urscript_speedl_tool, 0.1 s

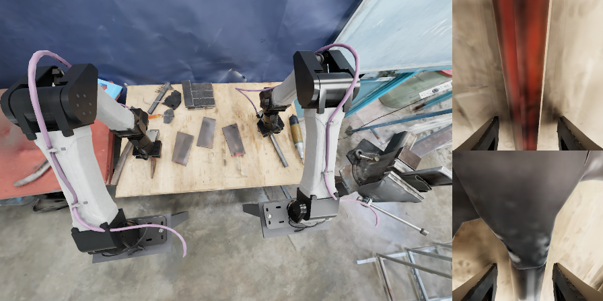R 256 735 318, 28 96 -7, 90 -24 35, 41. L -273 740 196, 1 99 -13, 100 0 2, 44. Camera 754, 6 95 30, 100 -6 0

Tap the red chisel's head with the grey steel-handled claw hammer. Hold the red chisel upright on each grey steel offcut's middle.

speedl(in_tool([-0.001, 0.003, 0.002, 0.00, 0.00, 0.00]), a=5) # right
rq_move(137) # right
speedl(in_tool([0.013, -0.004, 0.001, 0.00, 0.00, 0.00]), a=5) # left
rq_move(131) # left
